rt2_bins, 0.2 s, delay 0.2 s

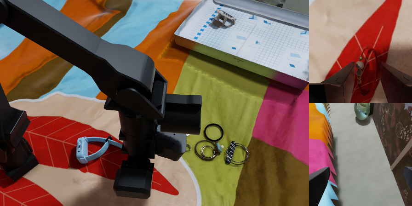R 357 -470 293, 76 2 -65, 3 -100 0, 86. L 158 241 52, 1 -1 -100, -82 -57 0, 26. Camera -42 31 549, 52 45 -72, 66 -75 0

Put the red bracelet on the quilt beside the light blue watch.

0 128 128 128 128 128 128 0 126 130 128 127 128 127 184
